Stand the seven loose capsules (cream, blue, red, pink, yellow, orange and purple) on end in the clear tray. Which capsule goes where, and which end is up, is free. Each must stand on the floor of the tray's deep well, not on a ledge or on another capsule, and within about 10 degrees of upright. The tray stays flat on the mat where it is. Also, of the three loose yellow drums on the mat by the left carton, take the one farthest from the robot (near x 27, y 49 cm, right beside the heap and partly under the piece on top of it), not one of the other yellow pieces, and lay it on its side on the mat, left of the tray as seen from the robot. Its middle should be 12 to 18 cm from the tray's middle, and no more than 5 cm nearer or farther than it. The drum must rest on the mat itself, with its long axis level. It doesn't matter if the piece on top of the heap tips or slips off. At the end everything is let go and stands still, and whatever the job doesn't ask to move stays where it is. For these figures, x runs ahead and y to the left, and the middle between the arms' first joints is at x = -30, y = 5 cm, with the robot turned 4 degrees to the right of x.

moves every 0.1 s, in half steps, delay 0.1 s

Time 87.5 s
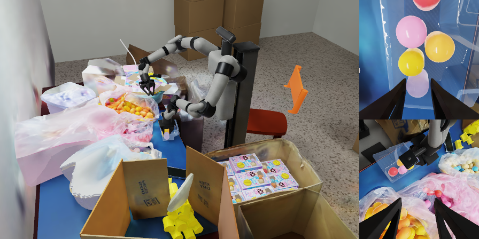C534 R456761706534573441459455421047e506700778 L481813670495600505597504523036e537728616

L500474494
L502460494
L499444485
L494432476500498500500
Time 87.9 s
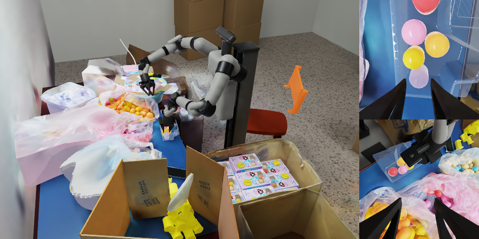C534 R456761706534573441459455421047e506700778 L481807670494600506597504522036e537725614

L483444453503496503500
L479464435505494504500
L487484431502492501500
L487490436504494501500
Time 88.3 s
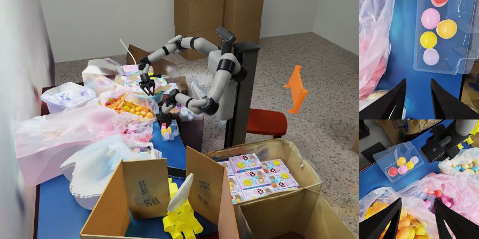C534 R456761706534573441459455421047e506700778 L476797662490599508596507525036e540718607

L480488439507496505500
L478490428507492505500
L493498449504494501500
L494500453504494500500
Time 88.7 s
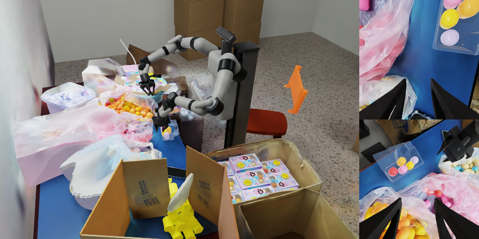C534 R456761706534573441459455421047e506700778 L471793649485598511595511529036e546715601

L488498446508496501500
L478494428507492505500
L492502446502492501500
L497504456504494500500
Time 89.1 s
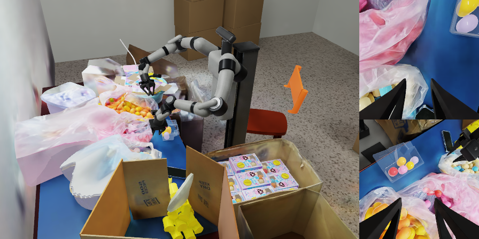C534 R456761706534573441459455421047e506700778 L466791639480597514594514532036e550713598

L488498446508496501500
L478494426508492503500
L493502444504492501500
L496512460506496500500
